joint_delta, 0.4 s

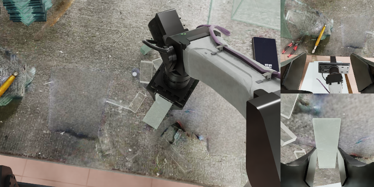R joints 28 104 64 -45 8 53, 272 -77 16, 15 -8 -99, -42 -91 1, 40. L joints 12 86 110 -88 4 10, 272 278 296, 43 1 -90, 1 -100 -1, 87. Camera 1 2 699, 38 -2 -93, 13 -99 8

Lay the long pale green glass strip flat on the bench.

R501492497502500500490
